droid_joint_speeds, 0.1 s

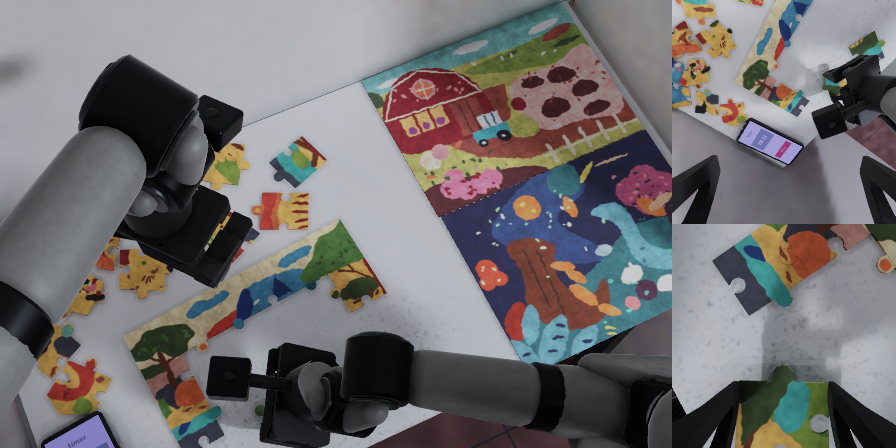R joints -13 22 -61 -124 14 77 -5, 297 104 36, 15 43 -89, 94 -35 -1, 55. L joints -99 42 -78 -93 84 82 -19, 395 147 315, -2 -3 -100, -69 -73 3, 89. Camera 46 102 1095, 39 -12 -91, -28 -96 0

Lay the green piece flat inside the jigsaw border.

[0.09, -0.08, -0.09, 0.05, -0.04, 0.02, 0.10, 0.44, 0.00, 0.00, 0.00, 0.00, 0.00, 0.00, 0.00, 0.01]
